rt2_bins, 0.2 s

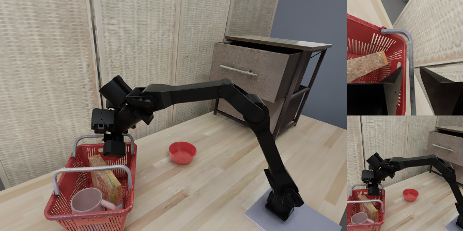R 455 359 189, 69 27 -67, 72 -40 57, 31. Camera -85 542 536, 67 -59 -45, -64 -77 6

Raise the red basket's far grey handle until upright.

0 129 127 120 157 165 131 165
